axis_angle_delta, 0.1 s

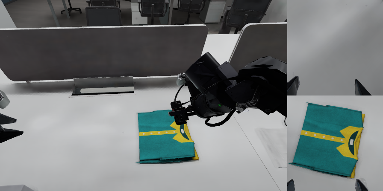R 253 -158 267, 50 11 -86, 20 -98 -1, 69. L 261 377 228, 44 -46 -77, -71 -71 2, 67. Camera -35 -5 621, 72 -4 -69, -6 -100 0

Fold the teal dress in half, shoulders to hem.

right position: -0.1 -0.4 -0.2; rotation: -0.68 0.22 -0.70 1.1; gripper: 7.0
left position: 0.0 0.0 0.0; rotation: 0.02 0.59 0.81 0.1; gripper: 6.7
